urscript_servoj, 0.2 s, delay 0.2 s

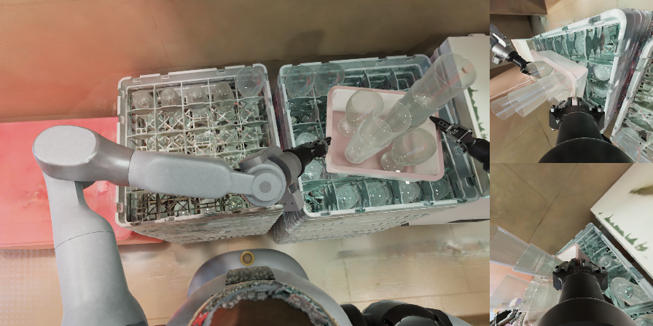R joints -152 19 101 92 122 -26 -24, 450 -544 889, 84 31 -45, -13 -69 -71, 16. L joints 153 74 -109 -116 34 30 39, 416 -239 894, 49 -68 -54, 13 67 -73, 15. Camera 127 6 1628, 31 -3 -95, -9 -100 0
servoj([-2.6464, 0.3311, 1.7670, 1.6061, 2.1261, -0.4476, -0.4116]) # right
rq_move(215) # right
servoj([2.6788, 1.2839, -1.8962, -2.0172, 0.5871, 0.5197, 0.6787]) # left
rq_move(216) # left

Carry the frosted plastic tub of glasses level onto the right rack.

servoj([-2.6530, 0.3297, 1.7504, 1.6093, 2.1444, -0.4409, -0.4072]) # right
rq_move(150) # right
servoj([2.6858, 1.2808, -1.8835, -2.0108, 0.5978, 0.5078, 0.6707]) # left
rq_move(152) # left
